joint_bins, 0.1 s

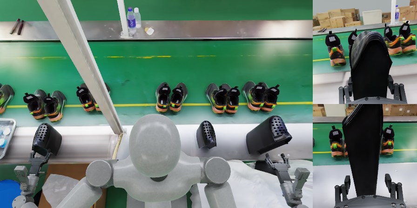R joints -78 13 73 -95 64 -9 63, 82 -604 231, 97 -6 -22, -5 -100 5, 69. L joints 79 46 -42 -71 -88 -40 -60, 156 642 146, 100 -2 -9, -2 -100 -5, 66. Camera -106 14 1185, 47 -2 -88, -2 -100 1

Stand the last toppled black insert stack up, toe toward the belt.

128 128 128 128 128 128 128 255 125 127 127 129 129 130 127 217
